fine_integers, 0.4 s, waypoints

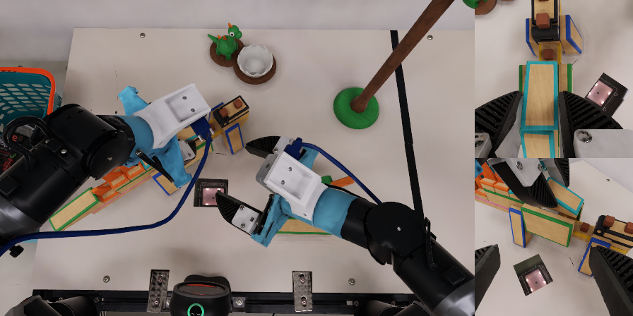R 246 -22 161, 42 75 -50, 87 -49 0, 82. L 316 80 147, 37 -24 -90, -81 -55 -19, 31. Camera 117 -22 690, 28 1 -96, 1 -100 0
24551,-2192,16124,-20325,-11929,-11728,8215,31559,8047,14663,26466,-14739,7011,3095

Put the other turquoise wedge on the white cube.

24534,-2201,16111,-20323,-11942,-11732,8326,31668,8733,14471,26515,-14751,6886,0
